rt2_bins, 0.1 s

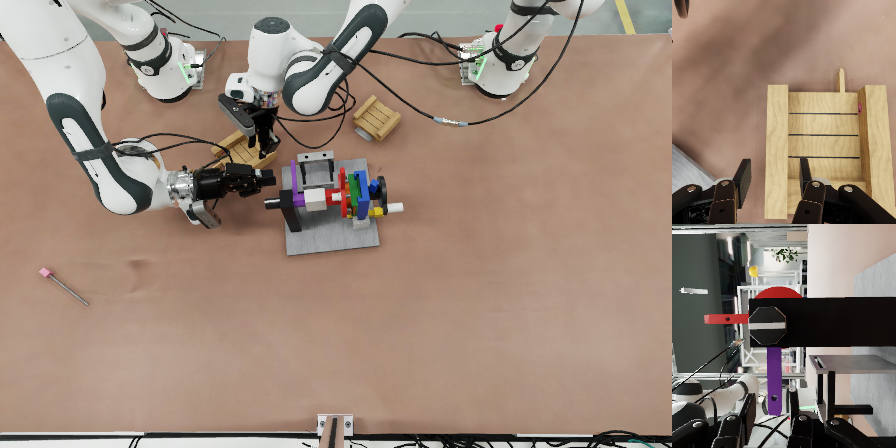R 426 -146 168, -11 99 1, 0 1 -100, 32. L 291 -207 76, 25 -29 -92, -75 -66 1, 45. Camera 827 30 932, -34 -2 -94, 0 100 -2

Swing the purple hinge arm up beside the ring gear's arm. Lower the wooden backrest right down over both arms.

0 127 131 128 128 128 128 163 128 128 128 128 128 128 127
